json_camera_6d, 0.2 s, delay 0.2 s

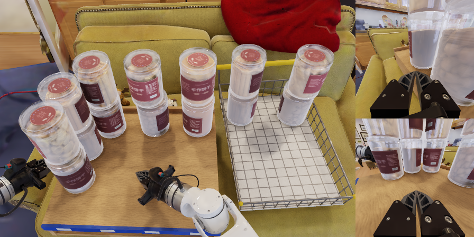R -123 187 932, -72 -20 66, 62 -61 50, 0. L -423 148 985, 57 -37 73, 80 43 -42, 0. Camera 966, -4 -65 -76
{"right": {"position": [-0.123, 0.187, 0.932], "rotation": [-0.307, -0.767, -0.563, 0.618, -0.611, 0.495], "gripper": 0.000}, "left": {"position": [-0.423, 0.148, 0.985], "rotation": [0.161, -0.827, -0.539, 0.802, 0.428, -0.417], "gripper": 0.000}}

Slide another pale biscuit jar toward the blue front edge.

{"right": {"position": [-0.123, 0.187, 0.932], "rotation": [-0.307, -0.767, -0.563, 0.617, -0.611, 0.496], "gripper": 0.000}, "left": {"position": [-0.377, 0.145, 0.983], "rotation": [0.190, -0.809, -0.557, 0.731, 0.495, -0.469], "gripper": 0.000}}
